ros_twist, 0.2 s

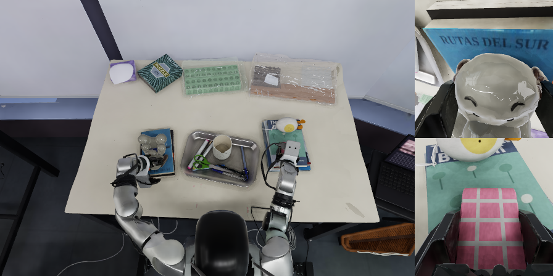R 426 -268 60, 81 -22 -54, -26 -97 1, 50. L 371 260 61, 44 -26 -86, 2 96 -29, 63. Camera -29 23 1052, 45 3 -89, 2 -100 -2

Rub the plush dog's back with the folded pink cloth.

right_twist: {linear: {x: 0.000, y: 0.000, z: 0.000}, angular: {x: 0.00, y: 0.00, z: 0.00}}
right_gripper: {position: 0.007}
left_twist: {linear: {x: -0.002, y: -0.005, z: -0.001}, angular: {x: -0.02, y: 0.01, z: 0.02}}
left_gripper: {position: 0.023}
